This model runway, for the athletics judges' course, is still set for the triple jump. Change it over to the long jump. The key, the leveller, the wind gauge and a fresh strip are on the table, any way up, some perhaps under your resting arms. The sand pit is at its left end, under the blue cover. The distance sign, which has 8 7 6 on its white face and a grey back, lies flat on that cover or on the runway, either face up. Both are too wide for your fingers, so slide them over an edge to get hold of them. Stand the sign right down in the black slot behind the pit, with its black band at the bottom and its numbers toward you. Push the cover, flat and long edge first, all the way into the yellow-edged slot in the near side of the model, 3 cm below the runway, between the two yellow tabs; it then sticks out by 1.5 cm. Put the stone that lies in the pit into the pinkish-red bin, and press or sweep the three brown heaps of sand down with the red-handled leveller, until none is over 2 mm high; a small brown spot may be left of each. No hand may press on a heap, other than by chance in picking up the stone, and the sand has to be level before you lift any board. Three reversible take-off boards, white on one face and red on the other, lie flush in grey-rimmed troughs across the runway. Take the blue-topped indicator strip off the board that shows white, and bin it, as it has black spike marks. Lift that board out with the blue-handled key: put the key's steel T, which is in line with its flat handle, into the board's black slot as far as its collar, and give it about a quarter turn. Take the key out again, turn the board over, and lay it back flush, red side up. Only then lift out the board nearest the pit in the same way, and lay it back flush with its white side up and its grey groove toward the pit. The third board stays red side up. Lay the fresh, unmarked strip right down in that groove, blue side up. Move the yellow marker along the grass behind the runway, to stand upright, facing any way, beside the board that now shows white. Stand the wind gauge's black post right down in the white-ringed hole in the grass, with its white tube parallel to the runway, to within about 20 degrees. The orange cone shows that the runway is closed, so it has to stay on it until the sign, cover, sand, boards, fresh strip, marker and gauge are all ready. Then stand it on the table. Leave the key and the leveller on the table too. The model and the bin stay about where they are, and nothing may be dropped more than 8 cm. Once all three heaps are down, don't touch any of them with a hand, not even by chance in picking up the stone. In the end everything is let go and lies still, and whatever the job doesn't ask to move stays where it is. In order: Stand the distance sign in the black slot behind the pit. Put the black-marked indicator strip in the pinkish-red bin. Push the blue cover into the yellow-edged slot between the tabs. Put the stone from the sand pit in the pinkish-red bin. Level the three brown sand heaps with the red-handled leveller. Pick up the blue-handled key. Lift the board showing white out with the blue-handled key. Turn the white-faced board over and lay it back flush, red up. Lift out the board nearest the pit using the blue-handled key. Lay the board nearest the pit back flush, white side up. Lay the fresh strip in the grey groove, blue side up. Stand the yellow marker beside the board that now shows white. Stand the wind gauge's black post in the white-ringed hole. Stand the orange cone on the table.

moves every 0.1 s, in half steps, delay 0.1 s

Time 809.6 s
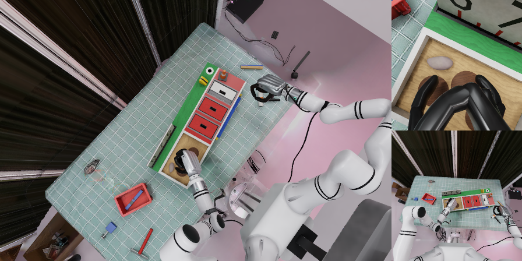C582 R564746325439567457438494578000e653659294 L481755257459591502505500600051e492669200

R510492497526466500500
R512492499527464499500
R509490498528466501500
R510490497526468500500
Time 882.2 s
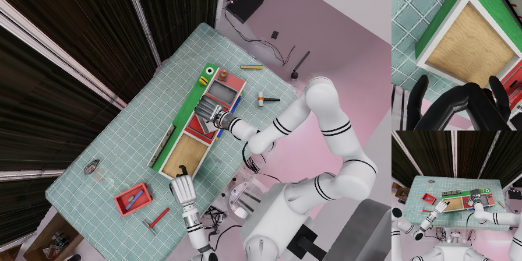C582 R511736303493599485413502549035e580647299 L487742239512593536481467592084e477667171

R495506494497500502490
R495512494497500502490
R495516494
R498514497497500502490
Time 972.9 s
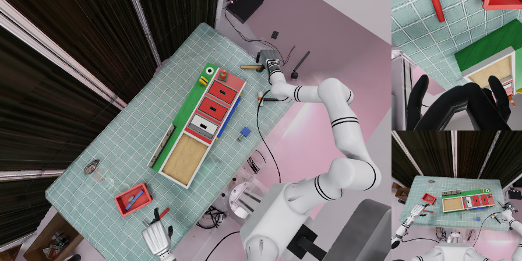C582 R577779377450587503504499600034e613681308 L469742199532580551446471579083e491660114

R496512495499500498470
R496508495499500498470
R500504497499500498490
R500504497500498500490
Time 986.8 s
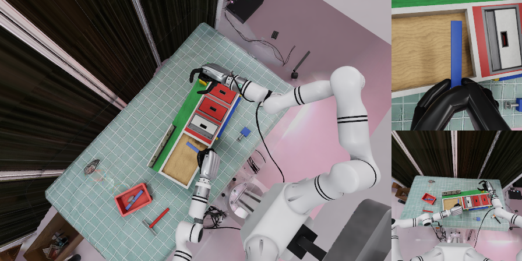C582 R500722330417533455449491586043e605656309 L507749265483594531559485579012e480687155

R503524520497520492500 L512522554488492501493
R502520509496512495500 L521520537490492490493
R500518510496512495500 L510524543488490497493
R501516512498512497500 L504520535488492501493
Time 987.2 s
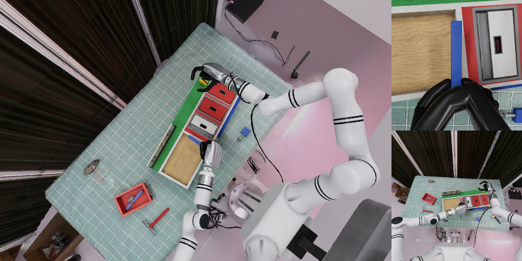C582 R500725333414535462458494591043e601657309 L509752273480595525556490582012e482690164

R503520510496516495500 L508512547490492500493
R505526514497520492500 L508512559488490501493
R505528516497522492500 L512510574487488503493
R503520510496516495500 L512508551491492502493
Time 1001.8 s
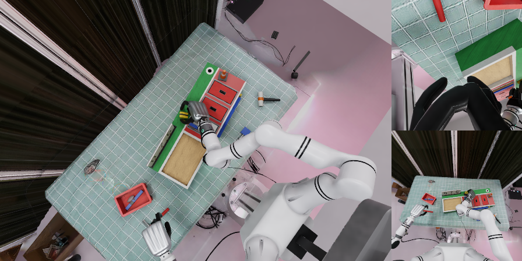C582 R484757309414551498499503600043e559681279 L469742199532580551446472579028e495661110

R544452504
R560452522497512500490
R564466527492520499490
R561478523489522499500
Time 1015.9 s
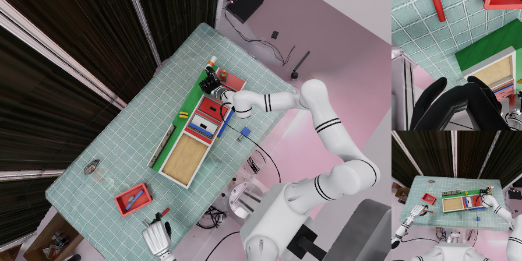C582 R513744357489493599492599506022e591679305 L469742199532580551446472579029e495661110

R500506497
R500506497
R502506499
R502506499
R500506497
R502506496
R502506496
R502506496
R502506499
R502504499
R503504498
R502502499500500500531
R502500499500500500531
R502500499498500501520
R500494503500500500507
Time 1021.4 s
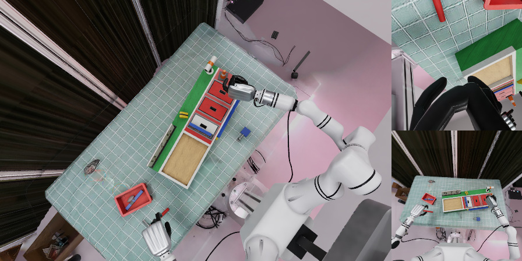C582 R540742344484571569403500478041e643713272 L469742199532580551446472579029e495661110

R501496504e505492509
R502496506
R504498505
hold
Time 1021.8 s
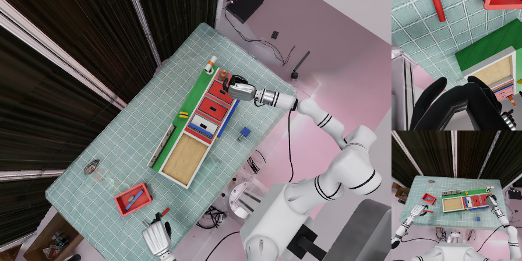C582 R540741344484570569403500477041e643713272 L469742199532580551446472579029e495661110

hold
hold
hold
hold
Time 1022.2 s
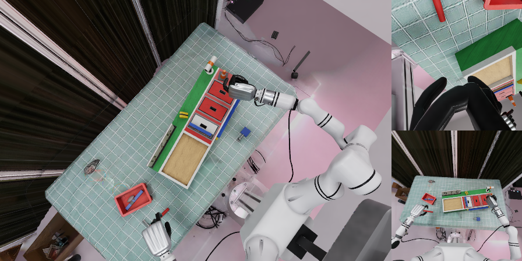C582 R540741345484570569403500477041e644713272 L469742199532580551446472579029e495661110

hold
hold
R491502472503500500500
R481504444507500499500
R478510429506498501500
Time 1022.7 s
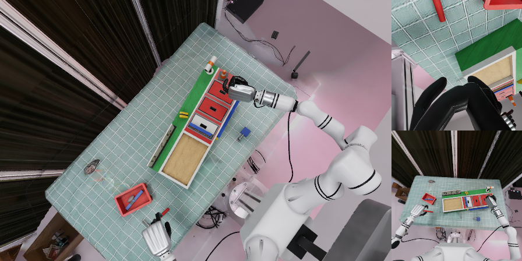C582 R539741341484569571403500477041e644712272 L469742199532580551446472579029e495661110

R469508441506502501500
R458506446503506500500
R452500448506506498500e487442607
R455502459503508498500
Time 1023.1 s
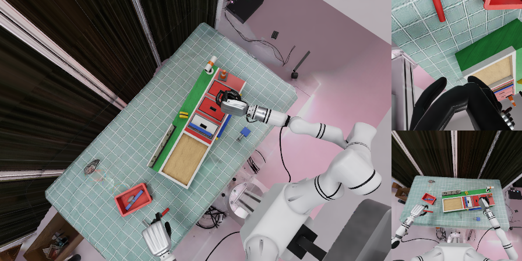C582 R530741328485564575402502479042e642710277 L469742199532580551446472579029e495661110

R450514455490510497500
R447510455493508498500
R445512452489508499500
R442514451486508498500
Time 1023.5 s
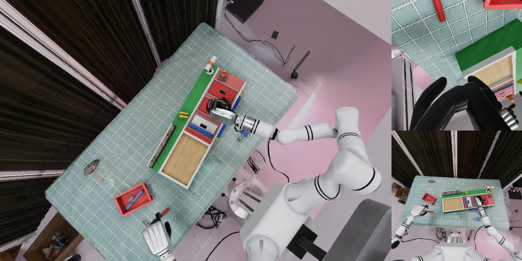C582 R522743320490567573401503484042e632708287 L469742199532580551446472579029e495661110

R442512454486506498500
R443516453485506497500
R444518455484506495500
R445518452482506494500
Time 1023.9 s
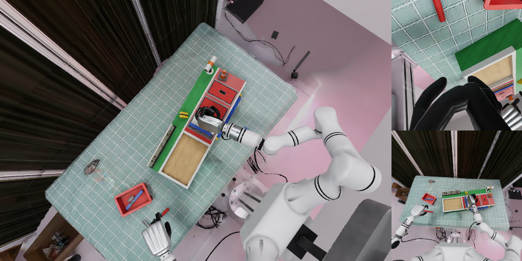C582 R509747310496575566401505489042e614712288 L469742199532580551446472579029e495661110

R446520453482506494500
R447520455482504494500
R455518462484504495500e427484504
R473512475489502496500e449478512
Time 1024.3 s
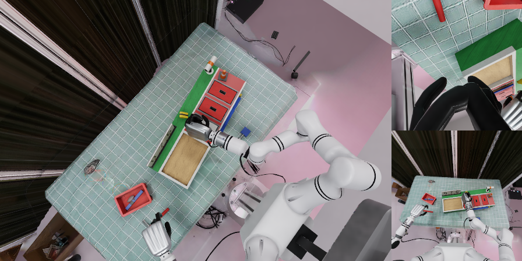C582 R499751301502583556401507492042e601713286 L469742199532580551446472579029e495661110

R487518490
R495528496497502500500
R494530492
R495524494e486488508
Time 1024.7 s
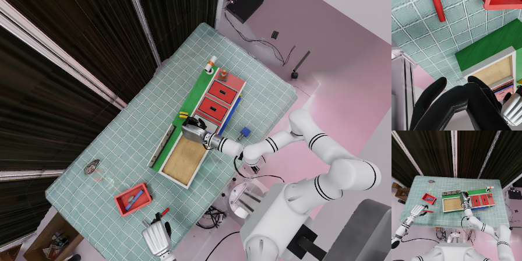C582 R497755300503584555401509492042e596711287 L469742199532580551446472579029e495661110

R499520496e484482515
R500510503
R504506499
R508502494
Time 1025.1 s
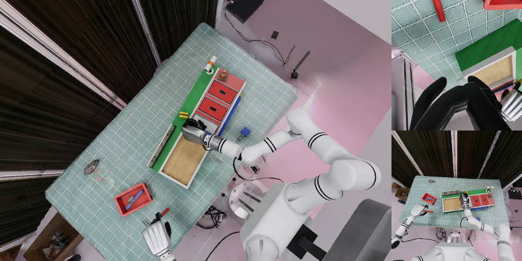C582 R497758300503584555401509492042e594710288 L469742199532580551446472579029e495661110

R511500491e496488511
R511500491e493486513
R506498498
hold
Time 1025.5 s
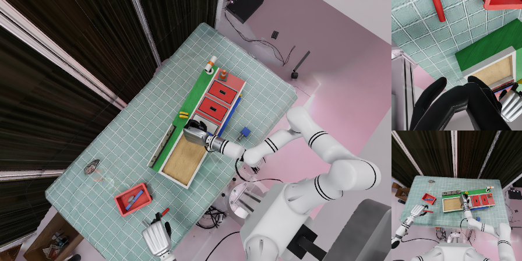C582 R499758298503584554401509492042e594708289 L469742199532580551446472579029e495661110

hold
hold
R494494502
R489490506
R493468508
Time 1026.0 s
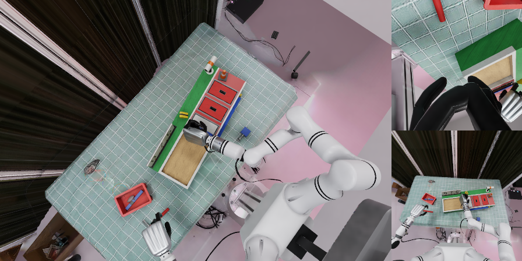C582 R498757299503584554401508492042e594707291 L469742199532580551446472579029e495661110

R499448508e491468525
R521452527502498509500e533474533
R541470547504496515500
R548486549504496512500
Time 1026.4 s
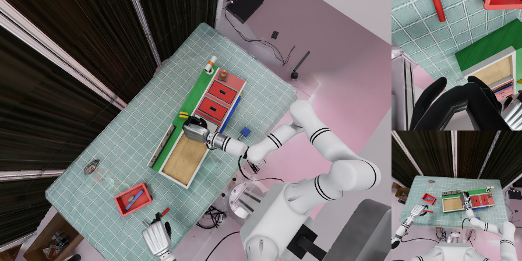C582 R502748304497583555400503491042e599703295 L469742199532580551446472579030e495661110

R543482545505494514500
R544482547505494514500
R547484554507496512500
R545482551507496512500e590498488
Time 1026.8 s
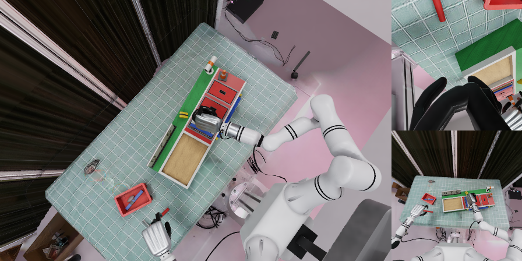C582 R510745312488582557401495488042e615702297 L469742199532580551446472579030e495661110

R546480553509496511500e588500480
R546482553507498509500
R546484556508498507500
R547484557509498505500
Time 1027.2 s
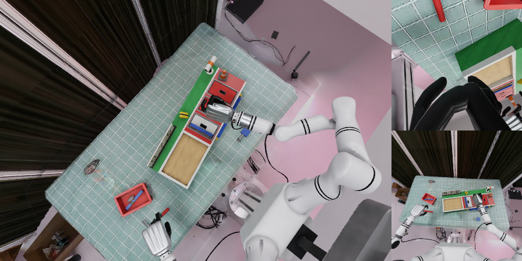C582 R519741323480578559402486485042e632701294 L469742199532580551446472579030e495661110

R547484557511500501500
R547490554512498496500
R547494554512498493500
R547496554514498492500
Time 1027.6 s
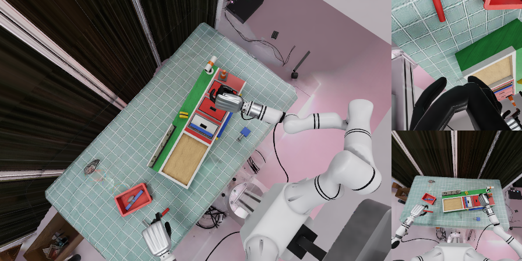C582 R529739334479574564402487483042e640697292 L469742199532580551446472579030e495661110

R530498532509498495500
R527502525511496491500
R526508520507496489500
R527506525508498491500
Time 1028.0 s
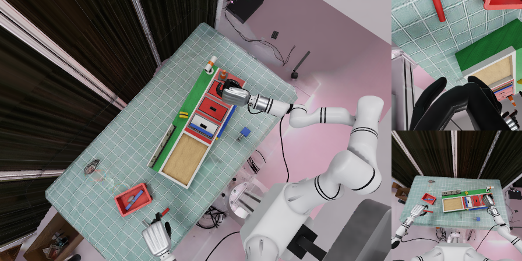C582 R535739340482572567402493481042e644692294 L469742199532580551446472579030e495661110

R519504518505498494500
R517506515505498494500
R513502513504498495500
R511504511502498496500
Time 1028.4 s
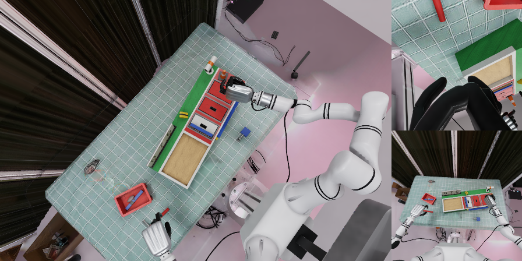C582 R538740342483571568402497480042e644687295 L469742199532580551446472579030e495661110

R511502511505498496500
R513504510505498496500
R510504510
R505500506
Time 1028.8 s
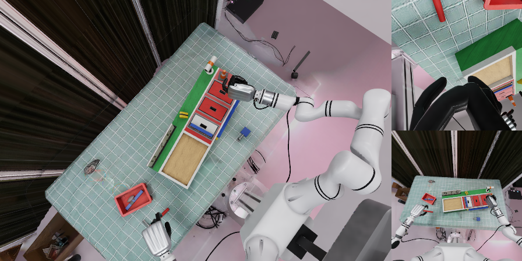C582 R540741344484570569402499478042e644685297 L469742199532580551446472579030e495661110

hold
hold
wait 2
R483512521502500499500
R467522536
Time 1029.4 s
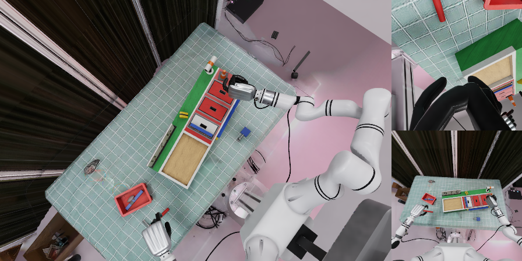C582 R540741346484570570402500478042e643684297 L469742199532580551446472579030e495661110

R470516523
R474514515
R478518520
R478518517
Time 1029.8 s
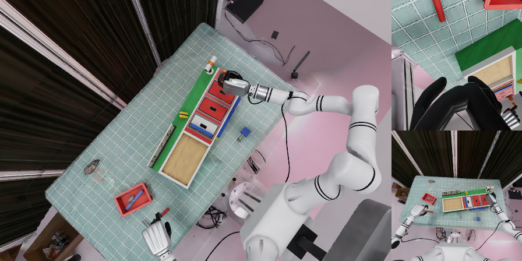C582 R534745352485570570402500479042e636686301 L469742199532580551446472579030e495661110

R485510509
R491512505
R494514505
R494516505
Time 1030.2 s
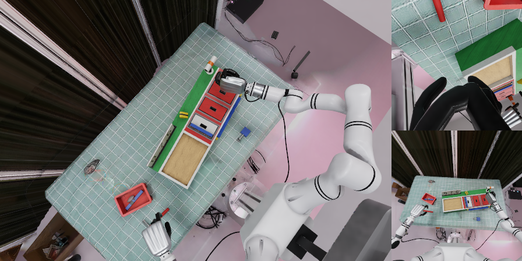C582 R532748354485570570402500478042e632687302 L469742199532580551446472579030e495661110

R494510502
R496510501
R496514501
R497516502
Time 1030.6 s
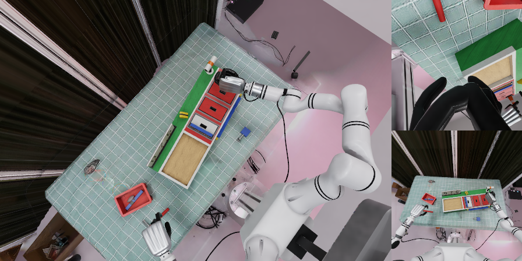C582 R532749355484570570402500478042e630688302 L469742199532580551446472579030e495661110

R497512502
R497506500499498498460
R498502497500498500460
R499502498500498500482
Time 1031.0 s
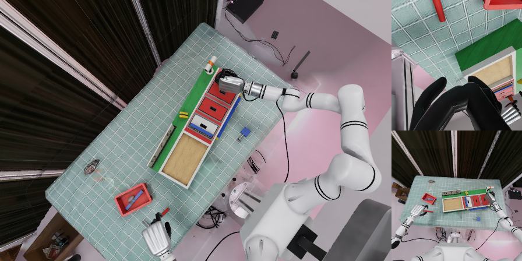C582 R532751356484570570403500478015e629689302 L469742199532580551446472579030e495661110

R499502498500500500491
R499502498500500500491
R499502498498500501491
hold
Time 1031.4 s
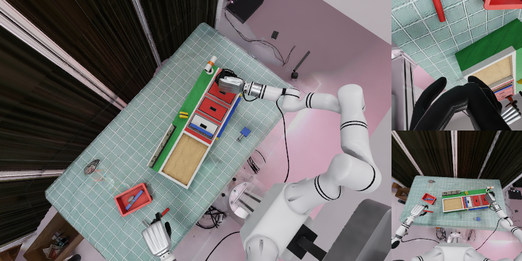C582 R532751356484570570403500478015e629689302 L469742199532580551446472579030e495661110

hold
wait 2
R503474498
R505446496
R532444493498504501491
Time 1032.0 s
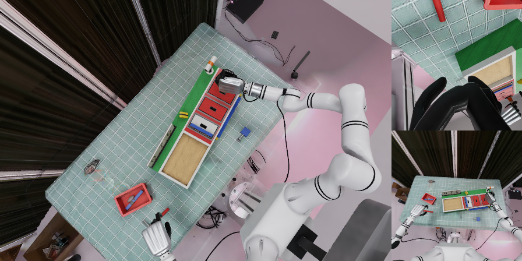C582 R531747354483570569403500477015e632686302 L469742199532580551446472579030e495661110

R558464483
R570480476497504500491
R546484487
R545486486
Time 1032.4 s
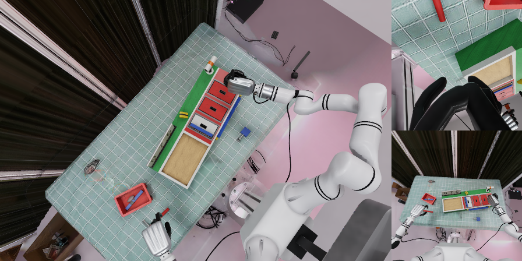C582 R542742350484571569402499479015e642680299 L469742199532580551446472579030e495661110

R557486479500502503491
R570488476
R551492484
R549504485
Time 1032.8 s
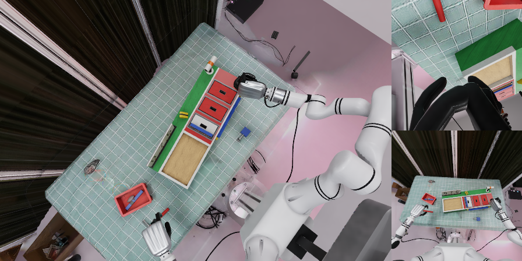C582 R551740346484571568402498479015e649677296 L469742199532580551446472579030e495661110

R558512477
R569520474503500498491
R546512484
R536528487
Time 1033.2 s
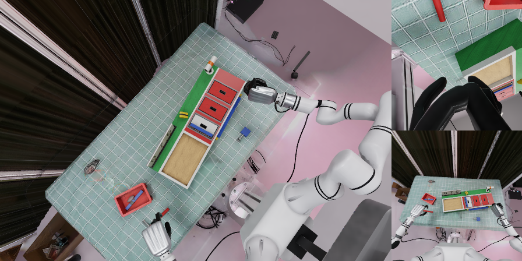C582 R563743341484571569402499479015e654676292 L469742199532580551446472579030e495661110

R535544486
R541562478
R526538485503500500491
R514544489e487532500
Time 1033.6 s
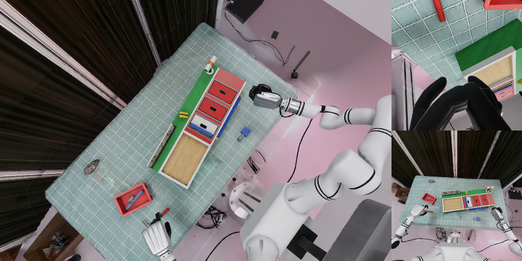C582 R570753338485570570402500479015e654682290 L469742199532580551446472579030e495661110

R507554492e478542502
R508564491499502498491
R504546492
R501536494
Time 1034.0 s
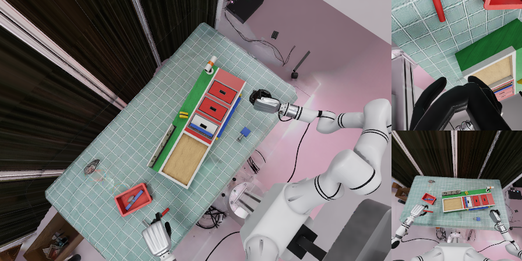C582 R572764336486570570402501480015e651689289 L469742199532580551446472579030e495661110

R499530498
R499526498
R499520498
R499516498
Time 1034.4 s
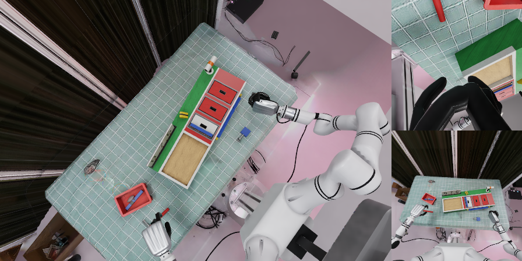C582 R572769336486570570402500480015e649694288 L469742199532580551446472579030e495661110

R498512501
R498510501
R498512501
R500512500
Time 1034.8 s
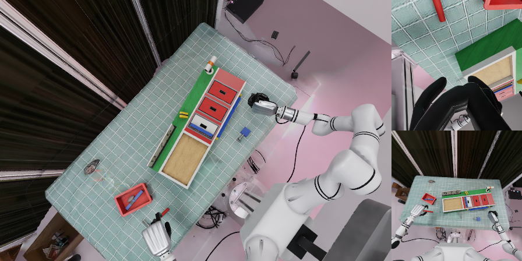C582 R572773336486570570402500480015e647697287 L469742199532580551446472579030e495661110

R500510500
hold
hold
hold
